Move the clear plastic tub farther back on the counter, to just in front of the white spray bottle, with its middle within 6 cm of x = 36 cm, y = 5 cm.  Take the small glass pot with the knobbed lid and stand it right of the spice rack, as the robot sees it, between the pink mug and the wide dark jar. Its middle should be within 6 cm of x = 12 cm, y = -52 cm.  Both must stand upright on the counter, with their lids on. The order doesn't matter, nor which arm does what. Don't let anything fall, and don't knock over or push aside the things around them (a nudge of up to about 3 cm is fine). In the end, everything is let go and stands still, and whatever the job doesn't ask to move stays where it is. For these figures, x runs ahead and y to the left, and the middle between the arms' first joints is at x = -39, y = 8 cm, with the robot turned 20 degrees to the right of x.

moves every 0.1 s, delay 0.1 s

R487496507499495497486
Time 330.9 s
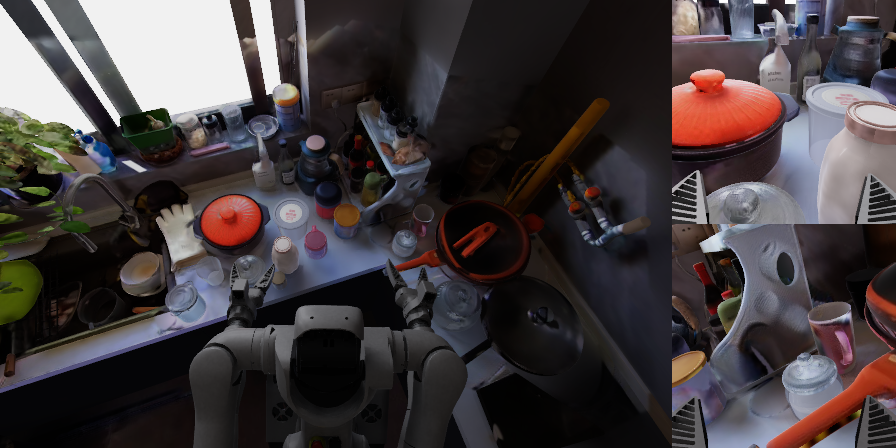C560 R564783374499537593595529490119e530733219 L436787374501539592600499500119e433729212

R474492514498490493486
R474490515499490493494e538523499
R472492515499489495500e541529505
R467494517499487495500
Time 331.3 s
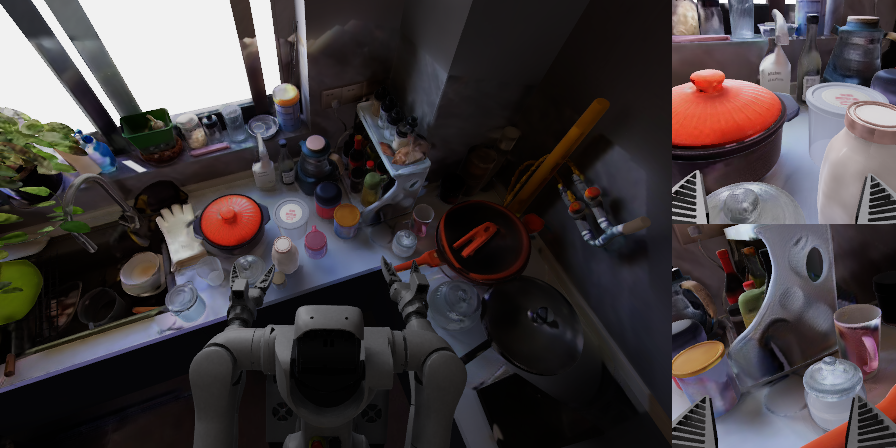C560 R555782379490540591598521502104e539742221 L436787374501539592600499500119e433729212

R469493518499488495500
R470494518499488495500
R469495519499487494500
R471495518499489495500
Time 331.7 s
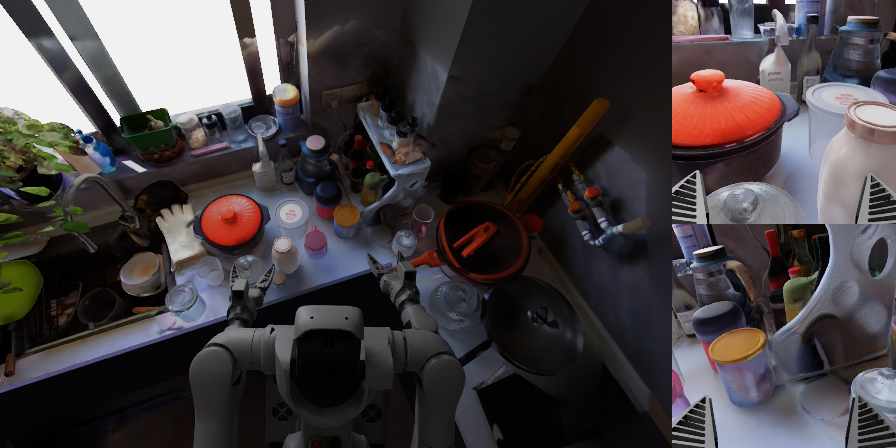C560 R542781385478544587597514518104e551757232 L436787374501539592600499500119e433729212

R469496519499488495500
R467497519498487495500
R470497517498488495500
R471497518499488495500
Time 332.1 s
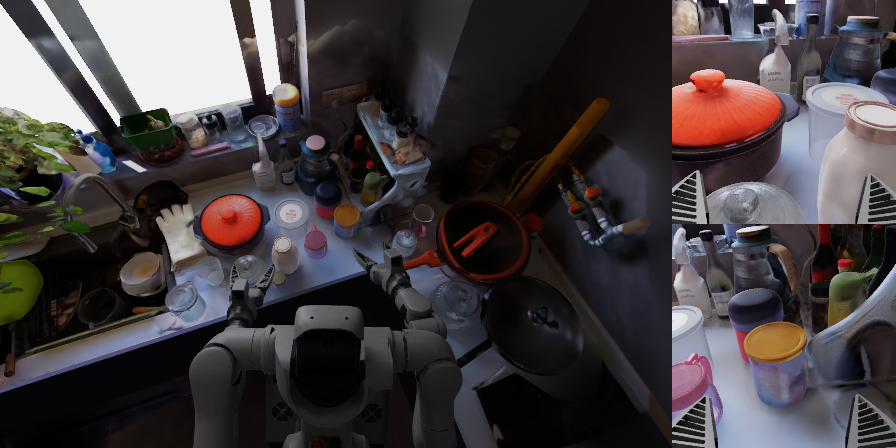C560 R530781392467549580594509533104e560772252 L436787374501539592600499500119e433729212

R468499519498487495500e550515565
R474500517498489494500e567506573
R475502520497488492500e575496586
R471503523496485491500e570488598
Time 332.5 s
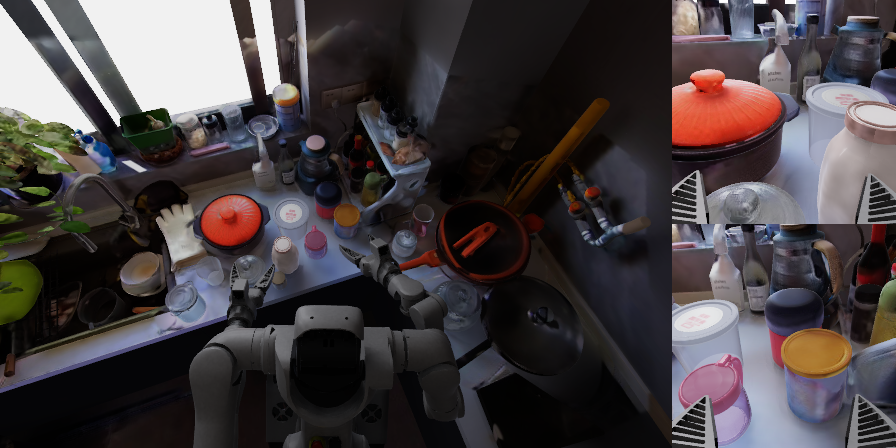C560 R518782396457552574589508546104e573776274 L436787374501539592600499500119e433729212

R476501523496486491500e556484590
R477500526497485491500e543479588
R477498529498485492500e530475581
R486495525500490495500
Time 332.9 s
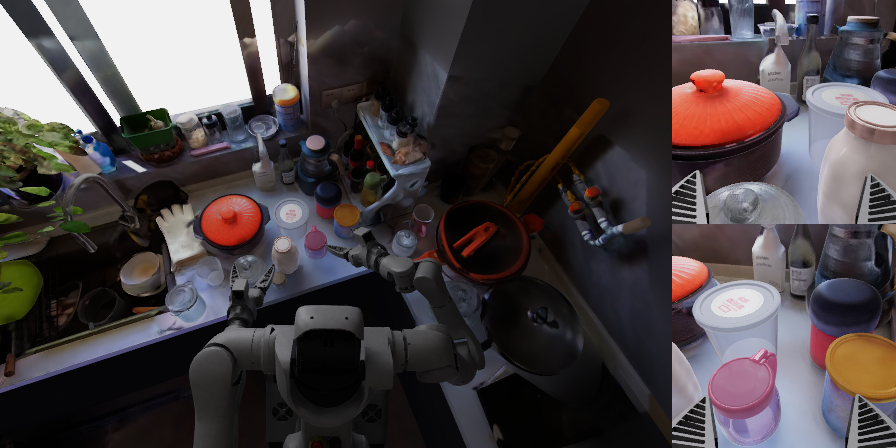C560 R505785402448561560577504563104e587771301 L436787374501539592600499500119e433729212

R483494520500490496500
R479498517499489496500
R483497518499490496500e514473542
R492496513500495497500e519475527
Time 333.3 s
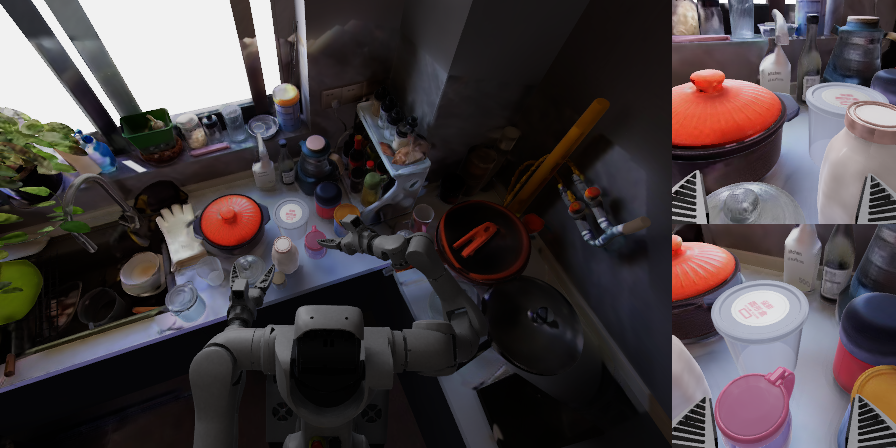C560 R496785406442565549566503575104e591764318 L436787374501539592600499500119e433729212

R496494514501497498500
R492497510500495498500
R491498510500495498500e508481520
R493497509500496498500e511479518
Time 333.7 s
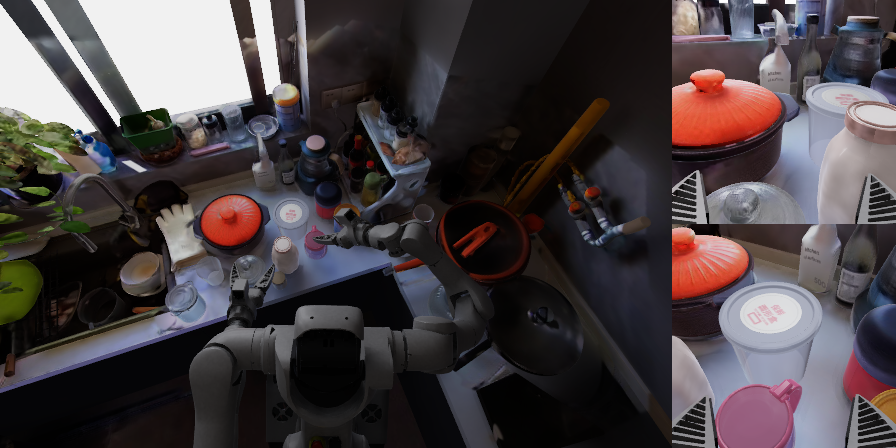C560 R492785409441567545561501579104e594757326 L436787374501539592600499500119e433729212

R496495510500497499500
R496496507
R496498506501498499500
R495499504500497499500e510482511
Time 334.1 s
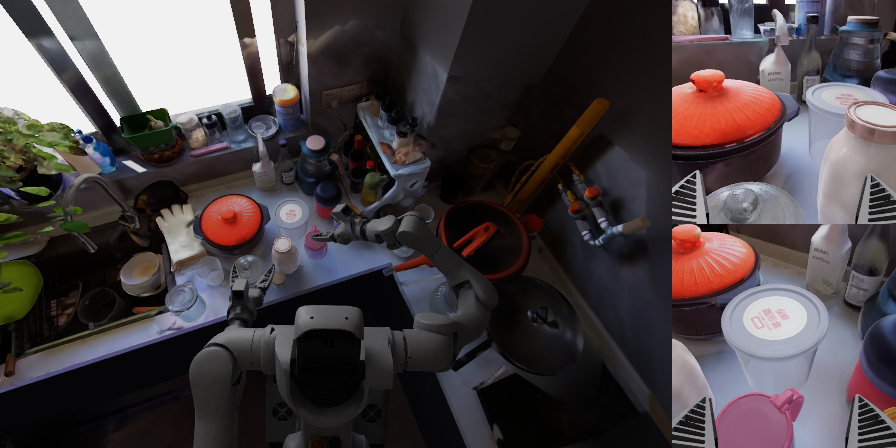C560 R490785411440568542558501581104e597752331 L436787374501539592600499500119e433729212

R495499505e513478512
R500494510501499500500
R501495507
R501498504
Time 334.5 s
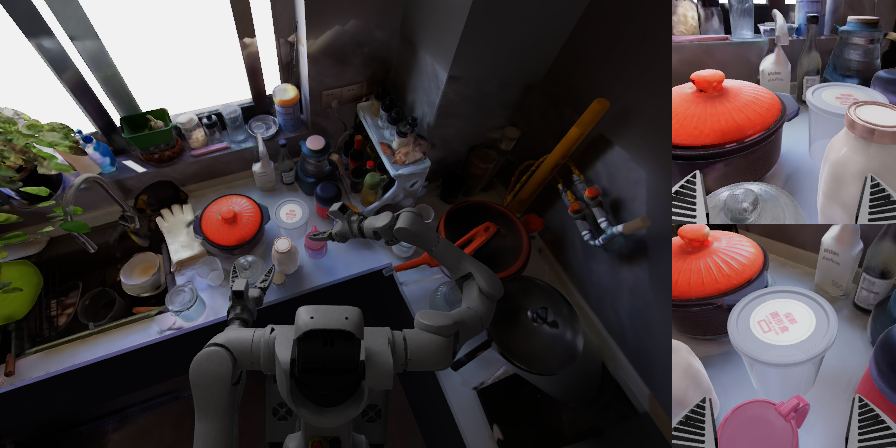C560 R488785412439568540556501583104e599748334 L436787374501539592600499500119e433729212

R501500502
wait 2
R492510506
R483520511
R477522512
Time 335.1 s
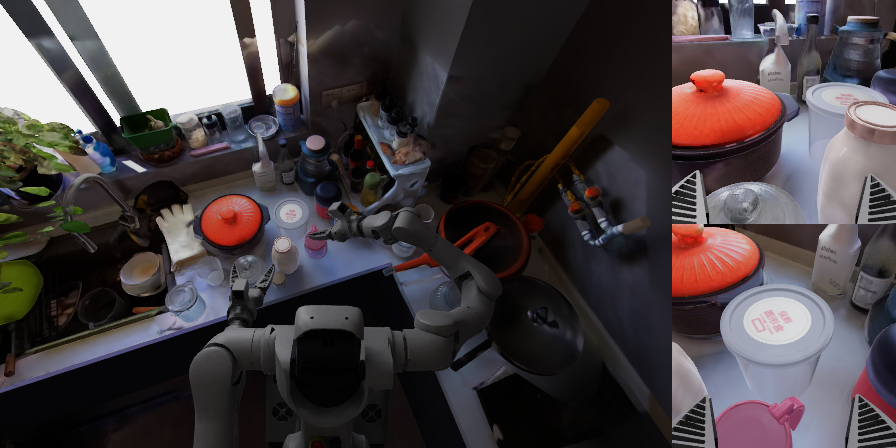C560 R486789415440569540556501583104e597749335 L436787374501539592600499500119e433729212

R476520513e485504509
R476520513e485502510
R478518517
R477519515
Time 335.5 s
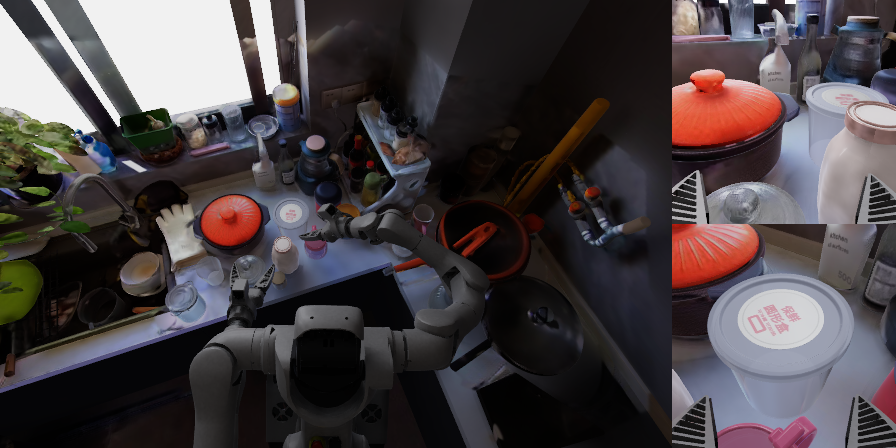C560 R477799420439569540556501583104e590751338 L436787374501539592600499500119e433729212

R477521513
R479514513500501500500
R482507515
R484501518501503500500
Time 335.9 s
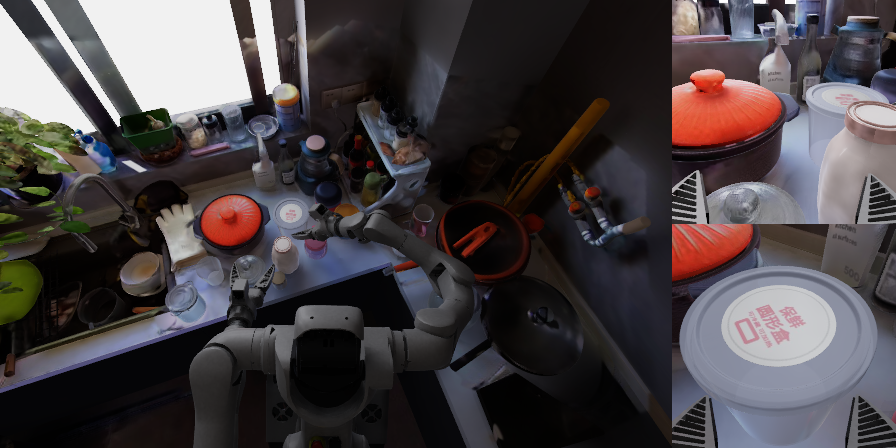C560 R470806425440569541557501582104e582753341 L436787374501539592600499500119e433729212

R486499520500504500500
R483500524500505501500
R482501529500507500500
R480503532500507500500
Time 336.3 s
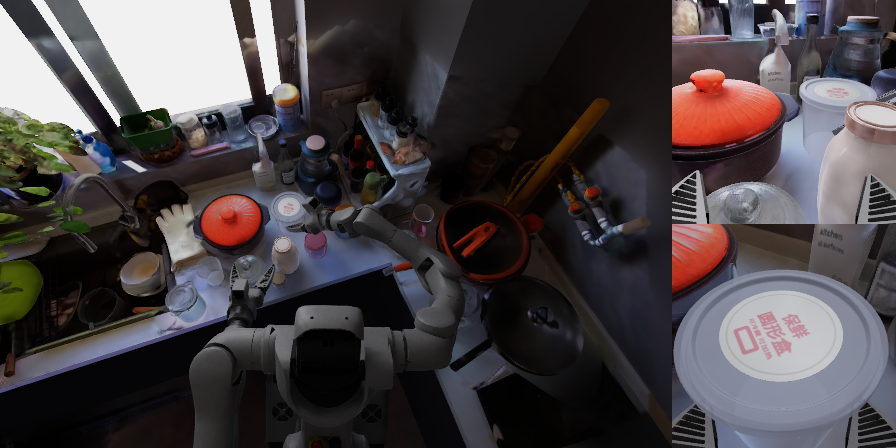C560 R464807435443569545563501578104e572754344 L436787374501539592600499500119e433729212

R480502529500506500500
R483501526501506500500e468499505
R485500521501505500500e473499503
R488500516500503501500
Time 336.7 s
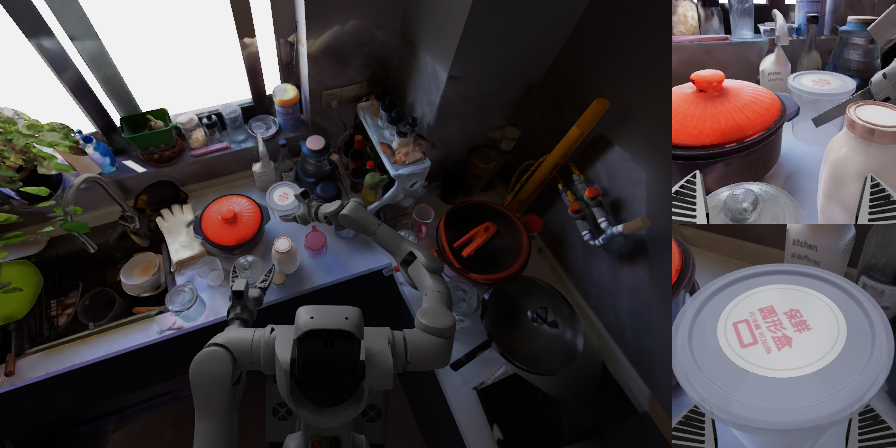C560 R458808446448569550569500572104e561753347 L436787374501539592600499500119e433729212

R491501514500503501500
R493500512
R494500509500502500500
R496499508
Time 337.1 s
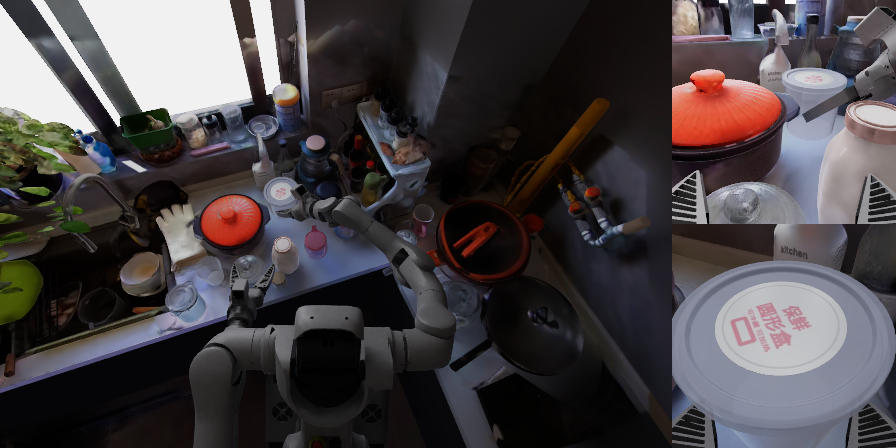C560 R456809450449569551572501570105e555752349 L436787374501539592600499500119e433729212

R496499507
R497499507501501500500
R496499506
R496500506500502500500
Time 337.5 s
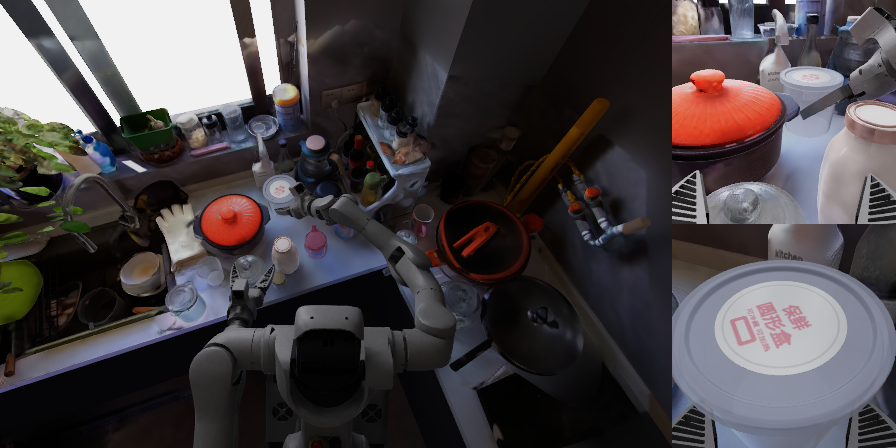C560 R455809452449569552572501569105e553751349 L436787374501539592600499500119e433729212

R497500505
R498498503
R500497502
R500498502
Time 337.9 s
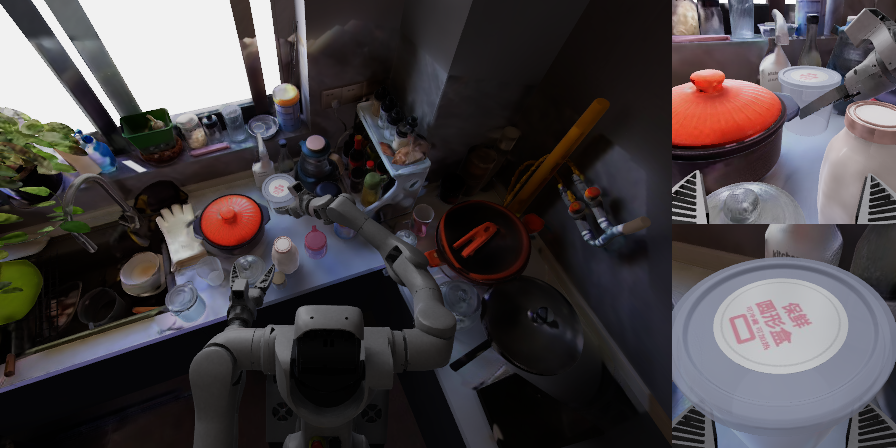C560 R454809454450569553573501568105e551750350 L436787374501539592600499500119e433729212

R500498502
R500498502
R500498502
R500498502
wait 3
R508488483497500498509
R516476465493500496509
R519479459492499495506
R518487464493500496500
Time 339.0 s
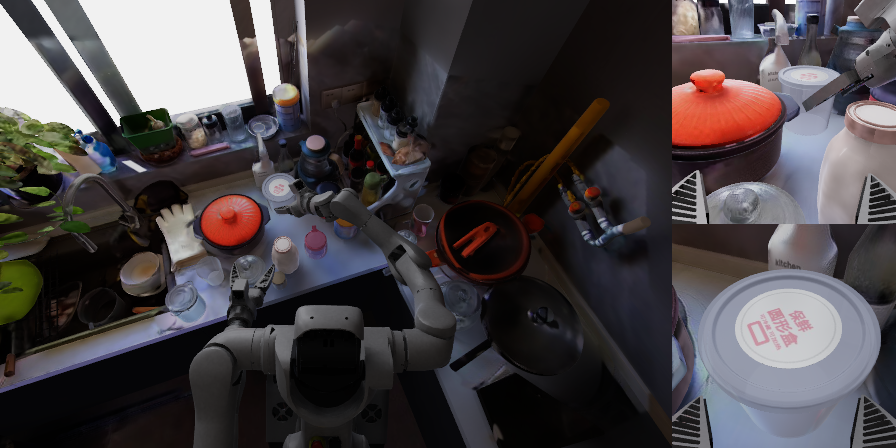C560 R457801447453572550574503567112e552750350 L436787374501539592600499500119e433729212

R517489467494501496500
R508496477496500498500e506499502
R509497477496500499500e511499502
R524488482496504498500
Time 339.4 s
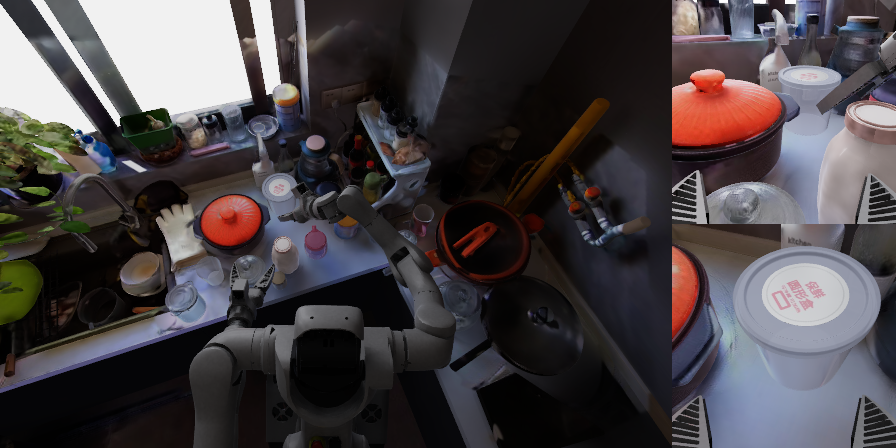C560 R464796435456578545576505565113e553750350 L436787374501539592600499500119e433729212

R525486477496504497500
R512498481497501498500
R519497488498504498500e555472517
R526492484497506498500e579448525
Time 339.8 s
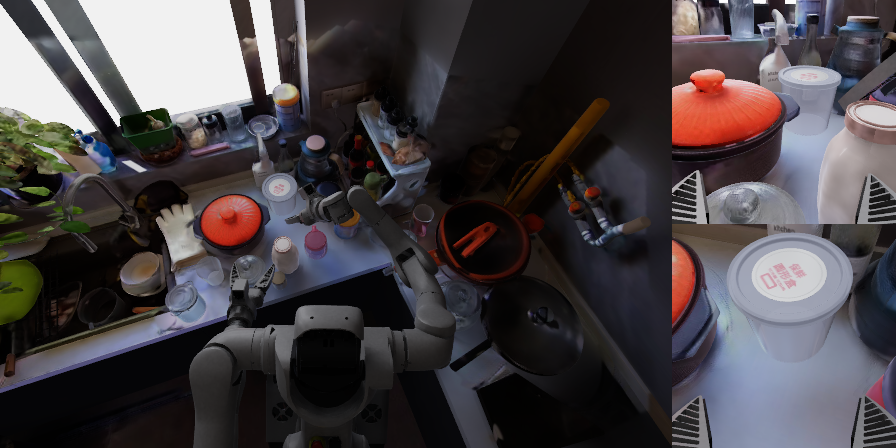C560 R468795425459582540577507563113e562746351 L436787374501539592600499500119e433729212

R545481497499511498500e579436521
R546476504501513499500
R541481499501512500500
R539486496500511499500
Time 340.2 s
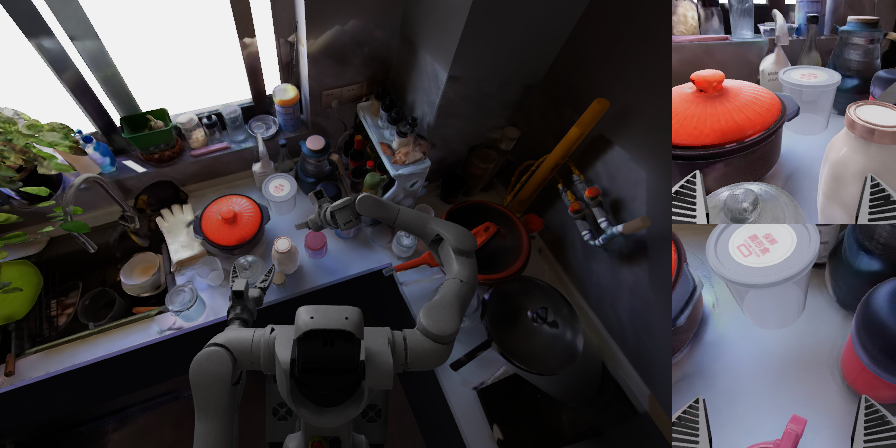C560 R484790421467584544586507550113e586727356 L436787374501539592600499500119e433729212

R539490495500512499500e536454495
R539488499501513500500
R537488499501512501500
R523493499500507500500
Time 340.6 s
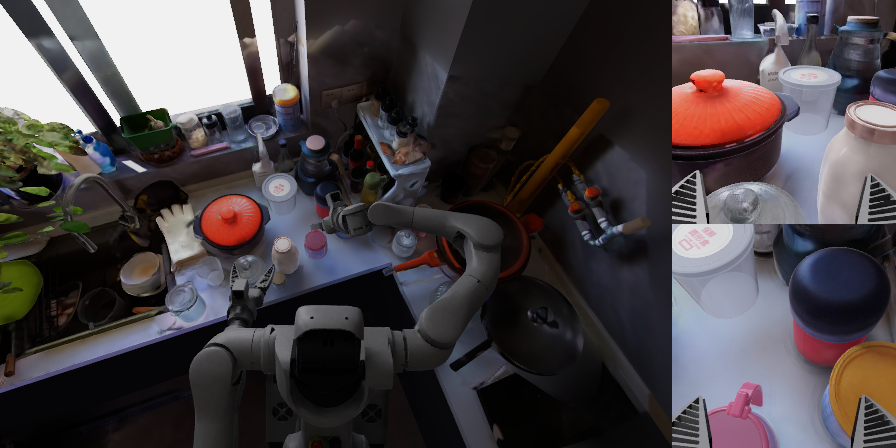C560 R499788418476584548593507535113e599713353 L436787374501539592600499500119e433729212

R523495498500508500500e514476493
R532498494500510500500e518472489
R536493496501512501500
R521493499500508501500
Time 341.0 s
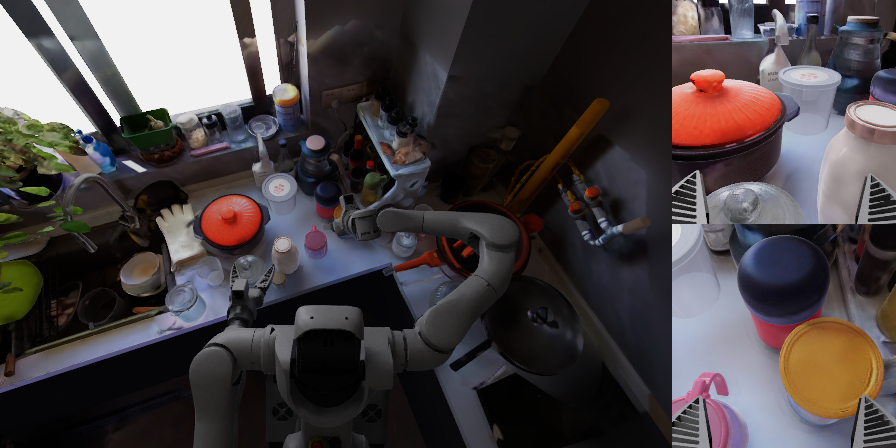C560 R511787417482584551597507523113e605704349 L436787374501539592600499500119e433729212

R522497496499508500500e509480492
R531501492499510499500e511474489
R535494495501512500500
R520493498501507501500
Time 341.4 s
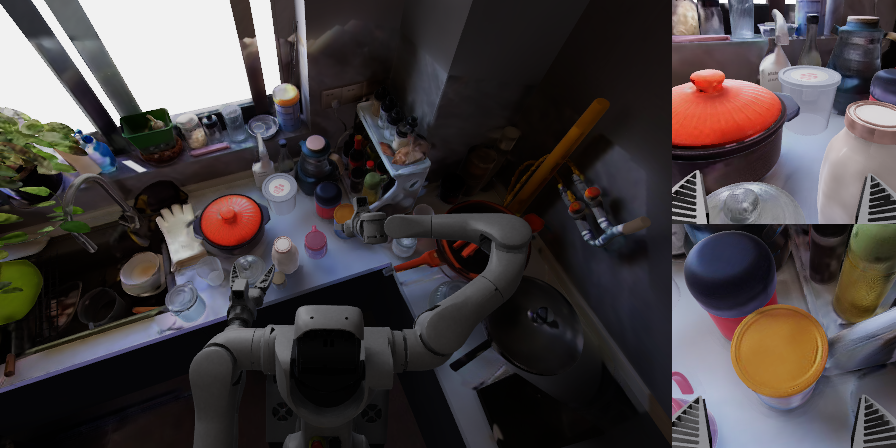C560 R522788415490585552599506509113e610696345 L436787374501539592600499500119e433729212

R521497495500507500500
R531503490499511499500e506477490
R535500491500513500500e507474488
R518494498501507500500
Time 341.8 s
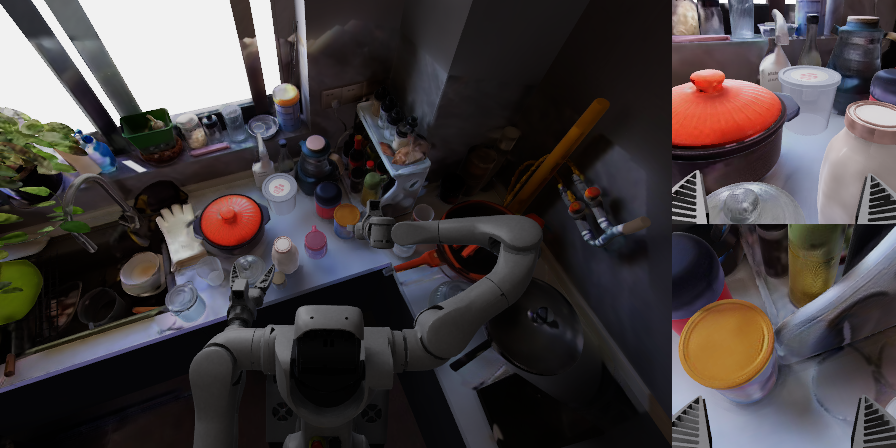C560 R534788412498585553600506495113e613690340 L436787374501539592600499500119e433729212

R519496495500507500500
R529503489499510499500
R536505487499513499500e503480490
R520500494500507500500
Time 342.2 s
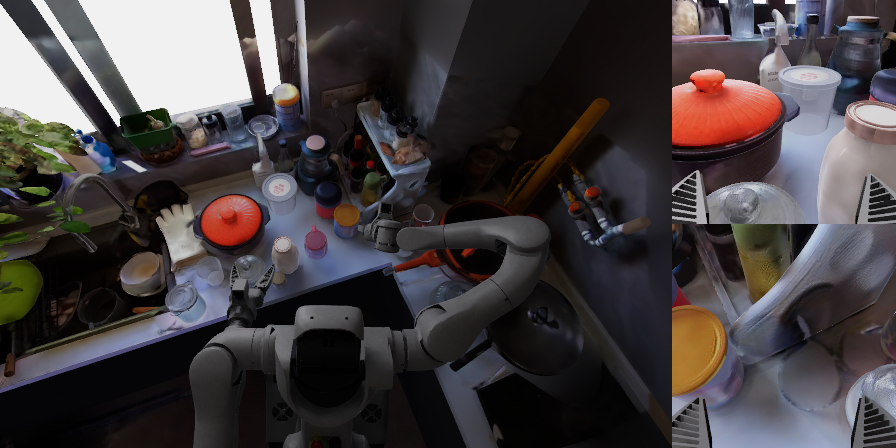C560 R546789409506585552598504482113e615685337 L436787374501539592600499500119e433729212

R518499494501506499500
R528505487499510498500e500487495
R530506486499511499500e499485496
R518501493500507499500
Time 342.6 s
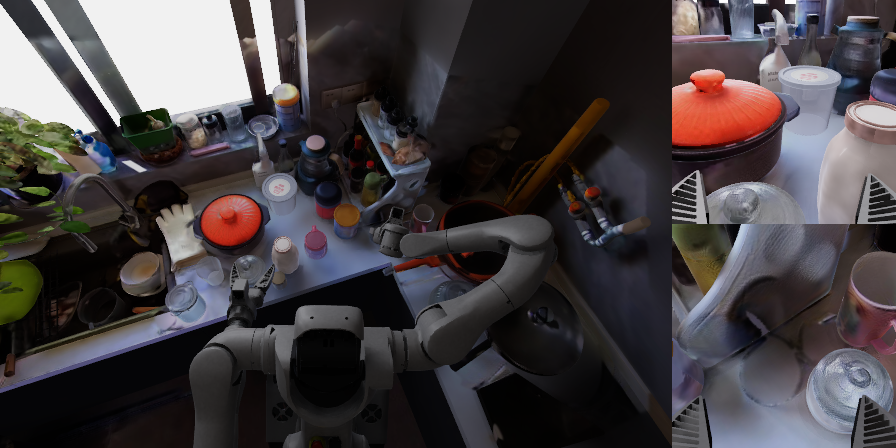C560 R556790406514585551595503470113e615680335 L436787374501539592600499500119e433729212

R515502493500506499500
R517505489499506499500
R516506489499506499500e494484502
R512504492500505499500e491480505
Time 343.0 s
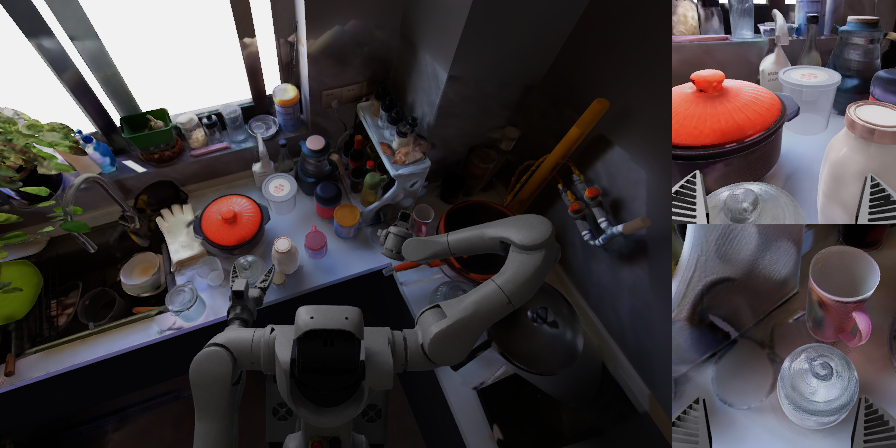C560 R562791403519585550592502462113e615677334 L436787374501539592600499500119e433729212

R509501495500503499500
R508503494
R507504494499502500500e492486503
R505503494499503500500e488483507
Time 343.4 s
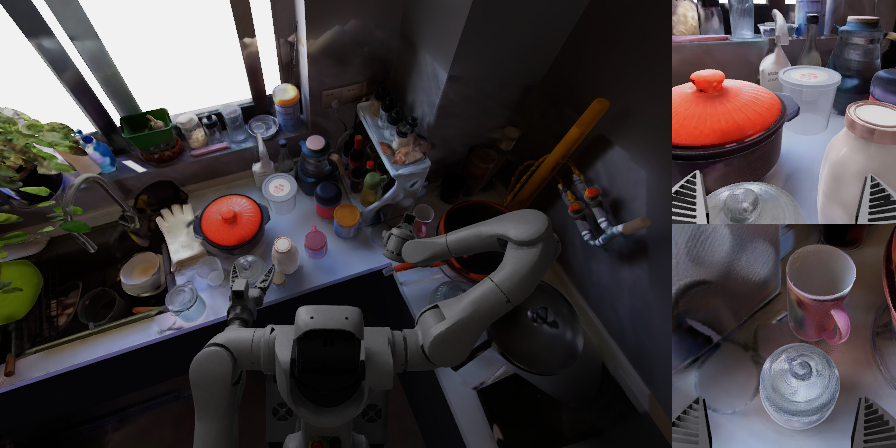C560 R565792402521585549591502458113e612673335 L436787374501539592600499500119e433729212

R506501496
R506503494499502499500
R506503494e495493503
R504503494e495493503
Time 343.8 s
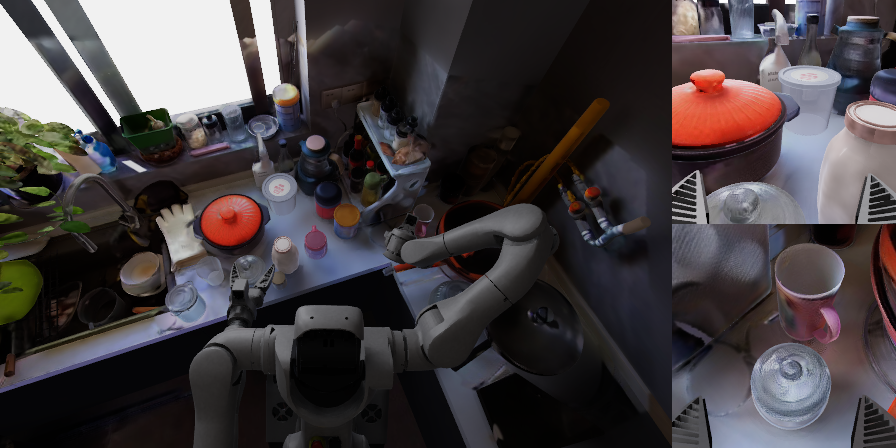C560 R567792402523584549590501456113e610669337 L436787374501539592600499500119e433729212

R502502496
R501502496
R501503496
R501503496
R501503496
R501503496
R501503496
R501502496
